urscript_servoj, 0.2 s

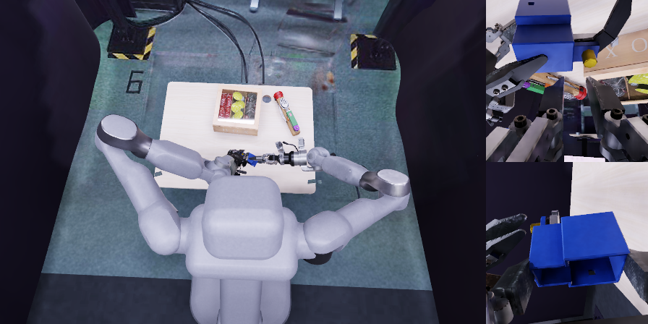R joints -1 33 -76 88 116 -27 -43, 369 -30 125, 0 97 -23, 17 -23 -96, 74. L joints -38 -57 97 -133 60 5 56, 388 2 177, 55 -33 -76, 48 88 -4, 21. Camera -40 0 1374, 30 1 -95, 4 -100 0
servoj([-0.0166, 0.5712, -1.3205, 1.5425, 2.0234, -0.4690, -0.7538]) # right
rq_move(41) # right
servoj([-0.6589, -0.9924, 1.6872, -2.3274, 1.0533, 0.0849, 0.9733]) # left
rq_move(195) # left

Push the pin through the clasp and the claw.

servoj([0.0617, 0.5869, -1.3268, 1.5287, 1.9433, -0.5474, -0.7020]) # right
rq_move(158) # right
servoj([-0.7316, -0.9262, 1.7380, -2.3197, 1.1196, -0.0652, 0.7937]) # left
rq_move(196) # left
